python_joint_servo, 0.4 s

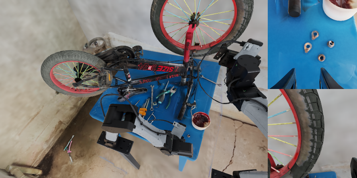R joints 25 83 68 18 24 13, 451 -177 491, 100 2 5, 3 -97 -26, 97. L joints -83 109 54 -22 -38 -69, 146 -18 103, 63 -10 -77, -17 -99 0, 30. Camera -149 -37 960, 50 35 -79, 36 -92 -18
right.servo_j([0.436, 1.440, 1.183, 0.314, 0.414, 0.234])
right.gripper.move(0.097)
left.servo_j([-1.444, 1.900, 0.944, -0.378, -0.665, -1.196])
left.gripper.move(0.030)

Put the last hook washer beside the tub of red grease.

finish()
